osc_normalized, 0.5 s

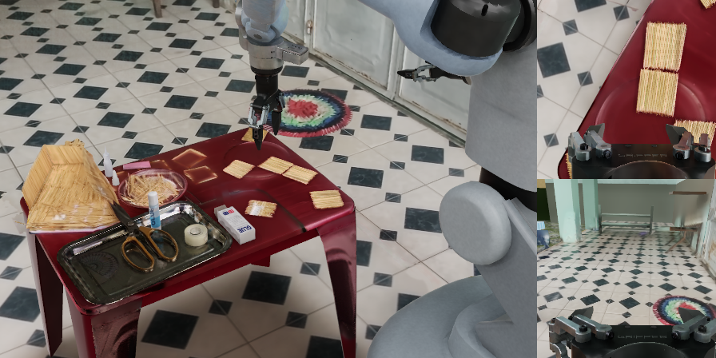R 537 -232 124, 95 11 -29, 12 -99 2, 103. L 539 194 41, 0 -1 -100, -49 87 0, 77. Camera -577 893 793, 71 -45 -55, -53 -85 0

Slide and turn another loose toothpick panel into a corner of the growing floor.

[0.000, 0.000, 0.000, 0.000, 0.000, 0.000, -1.00, 0.334, -0.076, -0.011, 0.003, 0.003, 0.127, -0.51]
